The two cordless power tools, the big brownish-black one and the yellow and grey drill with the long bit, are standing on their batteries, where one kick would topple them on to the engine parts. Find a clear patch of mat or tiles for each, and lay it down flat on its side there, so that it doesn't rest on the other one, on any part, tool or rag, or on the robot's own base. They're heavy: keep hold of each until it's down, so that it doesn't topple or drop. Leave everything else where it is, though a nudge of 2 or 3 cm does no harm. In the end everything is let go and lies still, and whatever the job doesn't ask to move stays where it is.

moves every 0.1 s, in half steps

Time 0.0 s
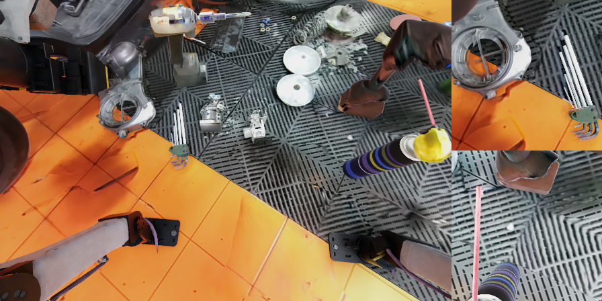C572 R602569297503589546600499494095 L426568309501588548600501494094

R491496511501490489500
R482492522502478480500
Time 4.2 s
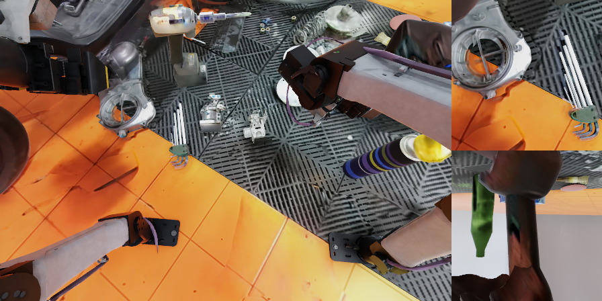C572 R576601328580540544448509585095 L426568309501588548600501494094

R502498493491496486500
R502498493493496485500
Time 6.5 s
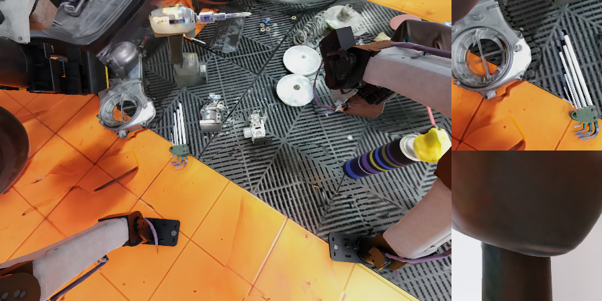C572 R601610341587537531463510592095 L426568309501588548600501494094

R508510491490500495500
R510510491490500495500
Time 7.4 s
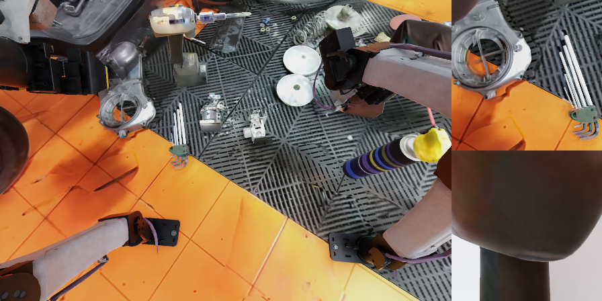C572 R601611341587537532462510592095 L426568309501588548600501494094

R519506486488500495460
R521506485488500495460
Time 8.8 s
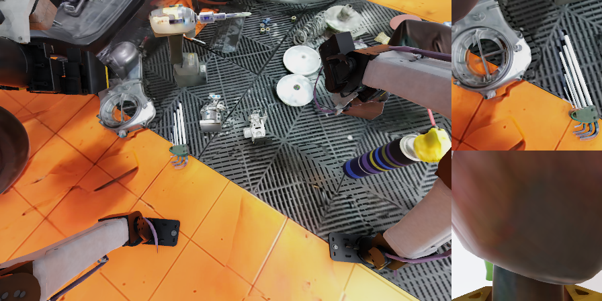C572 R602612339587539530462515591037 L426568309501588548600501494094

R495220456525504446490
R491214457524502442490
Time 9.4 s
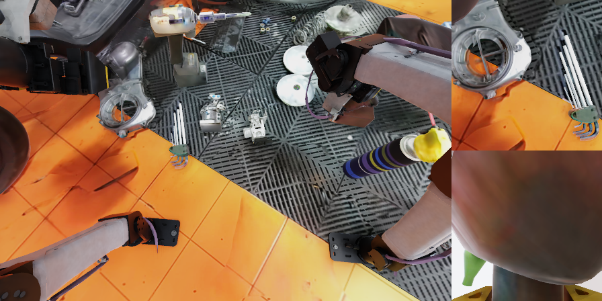C572 R591612335581550530451531581037 L426568309501588548600501494094

R489214472531490430490
R485214471535486429490
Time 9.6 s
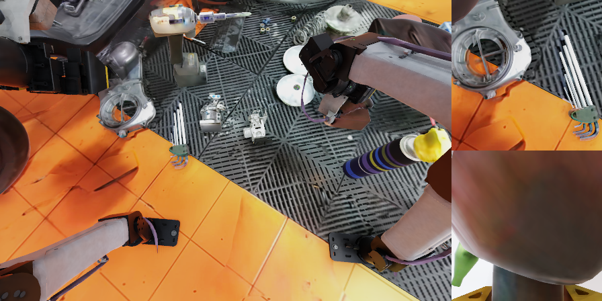C572 R586612334579554530446536576037 L426568309501588548600501494094

R480212470535482429490
R475210468538476426490
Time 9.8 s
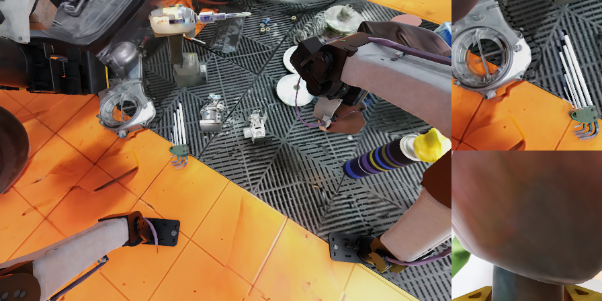C572 R582612332577556531443540572037 L426568309501588548600501494094

R473210466540472431490
R473210458543468436490
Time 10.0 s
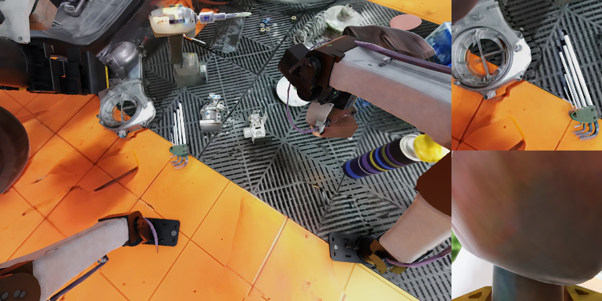C572 R572612328573559533436544563037 L426568309501588548600501494094

R475210453545466442490
R481212445547464450490
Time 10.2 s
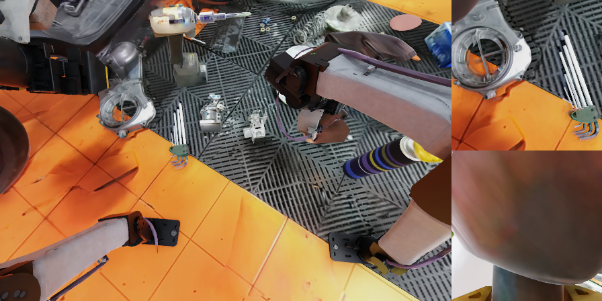C572 R564613324570562536431547554037 L426568309501588548600501494094

R488214439548464460490
R496218432551466474490
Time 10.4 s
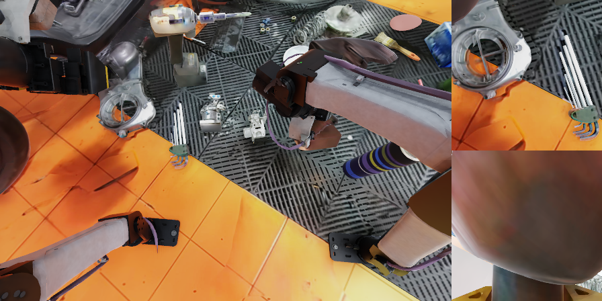C572 R556613319564566538424547546037 L426568309501588548600501494094

R507226429551470482490
R523242424548476494490
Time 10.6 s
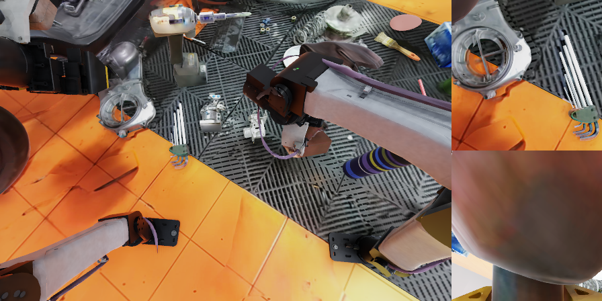C572 R548610313555573540417541539037 L426568309501588548600502494094

R535262424546482499490
R547282421542492506490
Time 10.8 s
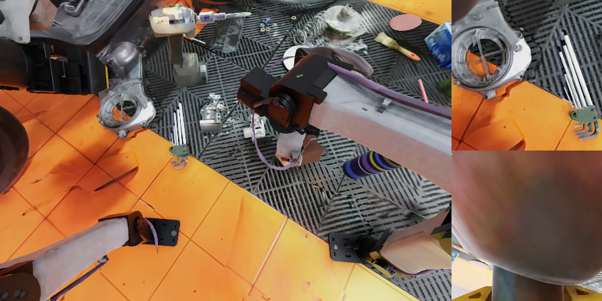C572 R542607306546580539412534534037 L426568309501588548600502494094

R553300419538498514490
R551316421532506524490
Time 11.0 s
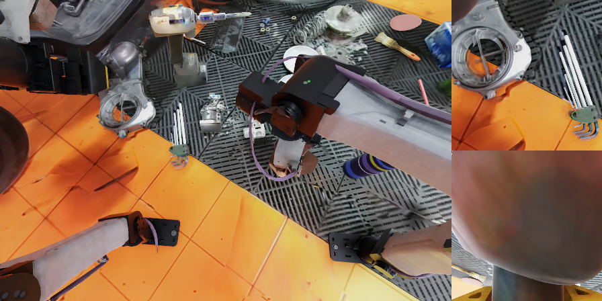C572 R538606299538586534410528533037 L426568309501588548600502494094

R545332421529510533490
R531344430526518544490
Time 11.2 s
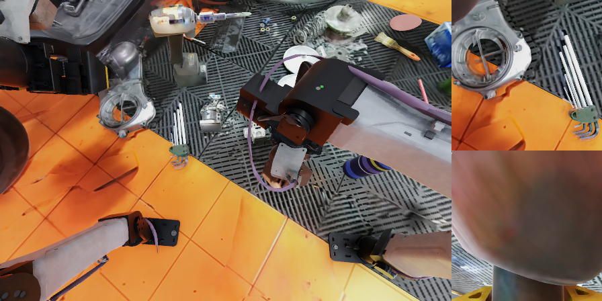C572 R535605292529592527408519534037 L426568309501588548600502494094

R516358436523524554490
R496370445517532564490
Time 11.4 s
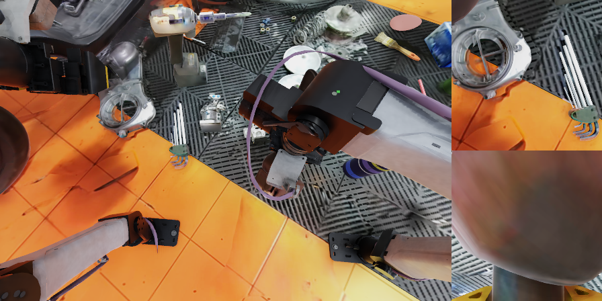C572 R532605286519596519409510539037 L426568309501588548600502494094

R476380451512536572490
R456386453503542579490
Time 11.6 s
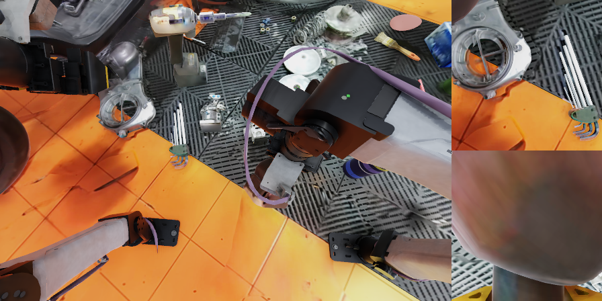C572 R528606281509599511412503548037 L426568309501588548600502494094

R437388450493546586490
R427388445481552587490
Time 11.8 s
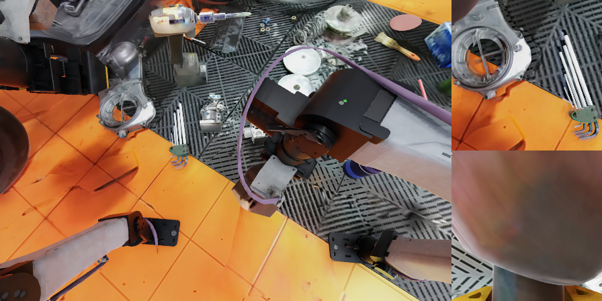C572 R523609277499600502419498558037 L426568309501588548600502494094

R420384439471554589490
R423380434459556584490
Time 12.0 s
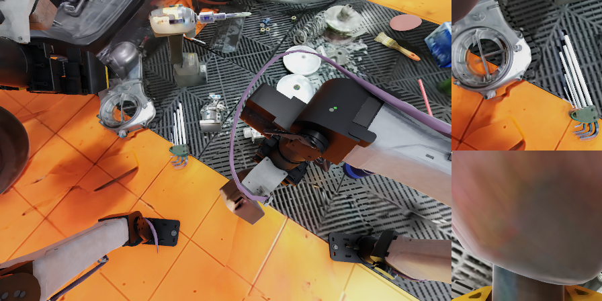C572 R518612273489599492428497569037 L426568309501588548600502494094

R426374431449556580490
R429368432440556577490
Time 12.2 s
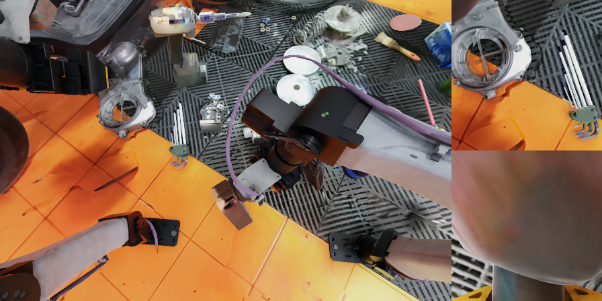C572 R516615270481597483439502579037 L426568309501588548600502494094

R426364431432556577490
R423358432425552577490
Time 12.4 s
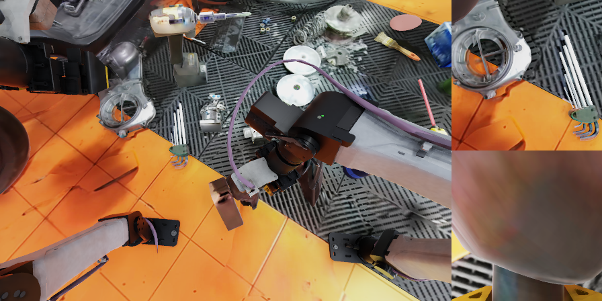C572 R514618268474593476453510587037 L426568309501588548600502494094

R415350428418550580490
R413338426412544581490
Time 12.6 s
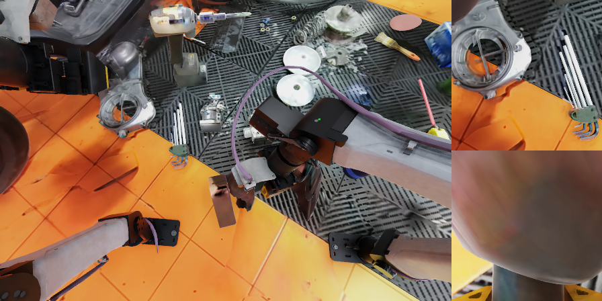C572 R514621267468590470466519592037 L426568309501588548600502494094

R408326424407540585490
R412312425404534588490
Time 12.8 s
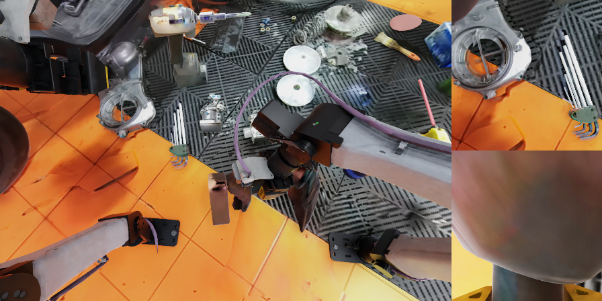C572 R513623265463586466476526593037 L426568309501588548600502494094

R414304424399532592490
R420298424391532594490
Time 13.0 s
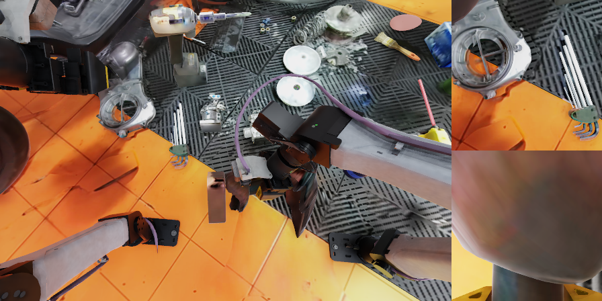C572 R511623265460585465480530593037 L426568309501588548600502494094

R427292420381532597490
R435292419373534598490
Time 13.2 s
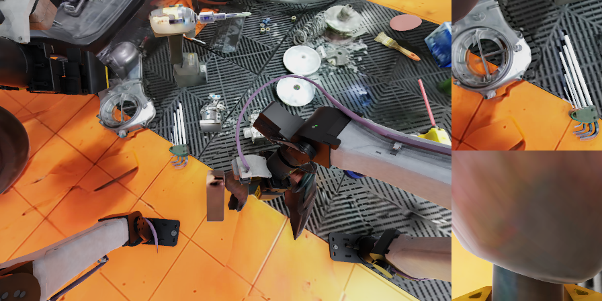C572 R511624265458584464483531593037 L426568309501588548600502494094

R441294418365536598490
R448316420357540594490
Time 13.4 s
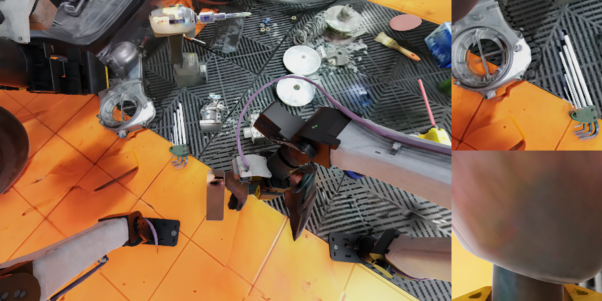C572 R511624265458583464485532593037 L426568309501588548600502494094

R453338422352548589490
R460366424346554585490
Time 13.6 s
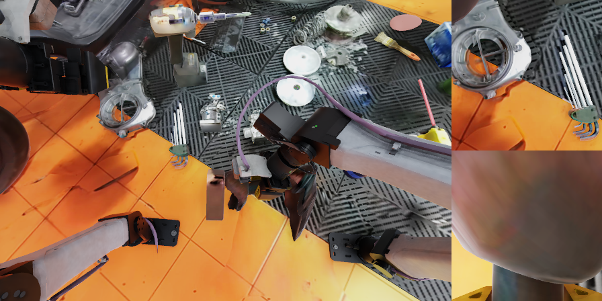C572 R511624265458583464485532593037 L426568309501588548600502494094

R467394426342562578490
R474420430343566573490
R481444433343572567490
R489468436348574563490
R496490440352578558490
R507520441358582550490
R518550442365584544490
R534582441370588534490
R550616439377592521490
R550616439377592521490
R550616439377592521490
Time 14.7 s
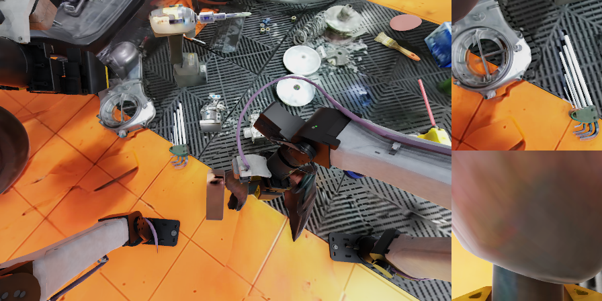C572 R511624265458583464486533593037 L426568309501588548600502494094

R550616439377592521490
R550616439377590523490
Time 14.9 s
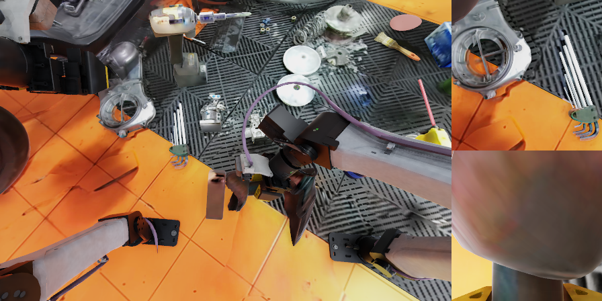C572 R513630263446574459497547588036 L426568309501588548600502494094

R541590443393574520490
R510518459431534509490
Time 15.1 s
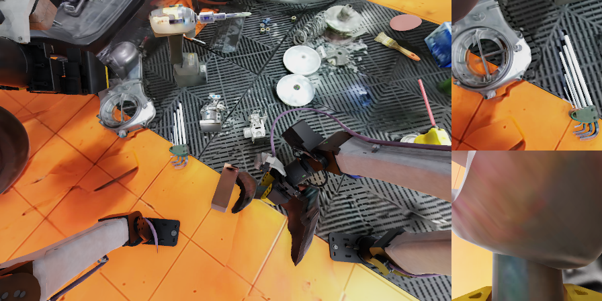C572 R517635262430556455507568573036 L426568309501588548600502494094

R498512467466508492490
R501514468472506490490
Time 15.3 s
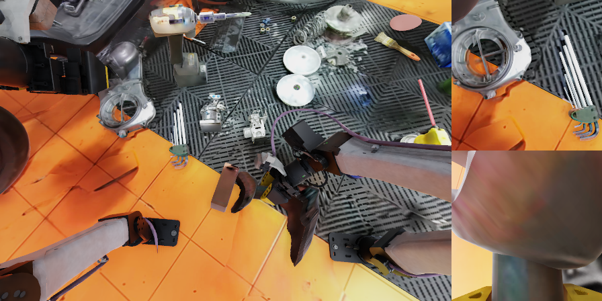C572 R517635262430555455507568573036 L426568309501588548600502494094

R502514466471506488490
R502514466471506488490
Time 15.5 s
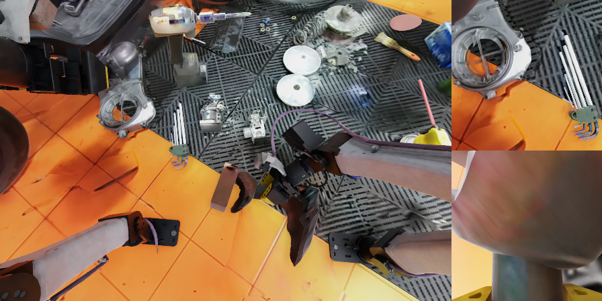C572 R517635262429555455507569572036 L426568309501588548600502494094

R505514467471504488490
R505514467471504488490
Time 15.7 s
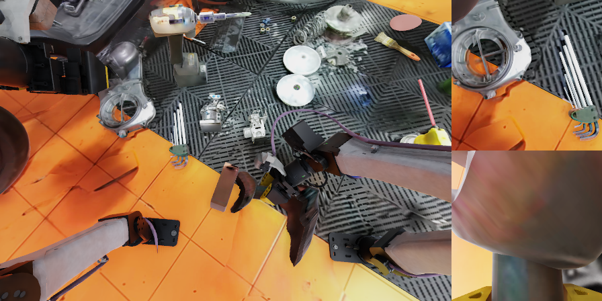C572 R517635262429554455508569572036 L426568309501588548600502494094

R505514467473504487490
R505514467474504489490
R505514467474504489490
R505514467473504487490
R503506482486502494531 L519516515509504501500
R500498500500500500531 L539532530520508504500
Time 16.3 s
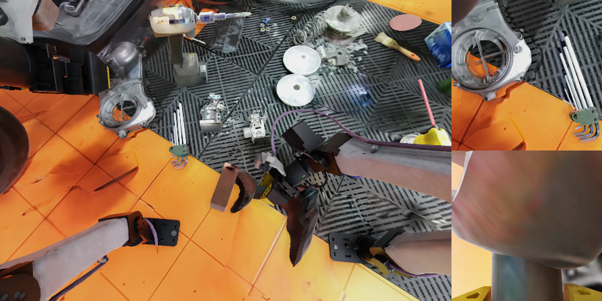C572 R516634261428553455507570571051 L427570310502587549600502493094

R501494496500500500527 L556548539532512503500
R505500496 L560542544546508500500
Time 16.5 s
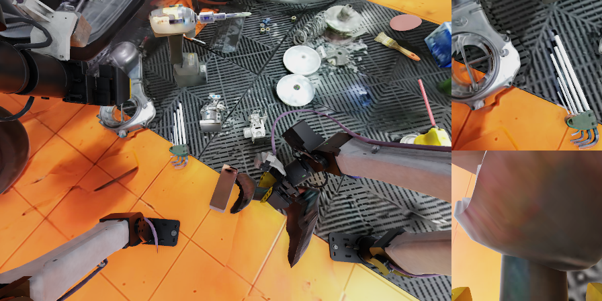C572 R516634261428552454507571570065 L433578311504586551599503487094

R514492504507500496500 L549528558557504495500
R523482514508500498500 L545520570564502491500
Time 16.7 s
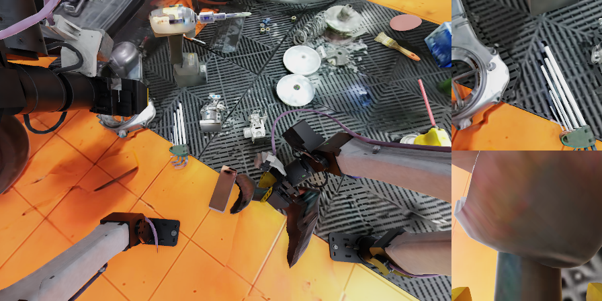C572 R516634261428553455507570571066 L437582312506582557599504484094

R533460519509498501500 L537514581565502486500
R539436526509496503500 L533510582562502485500
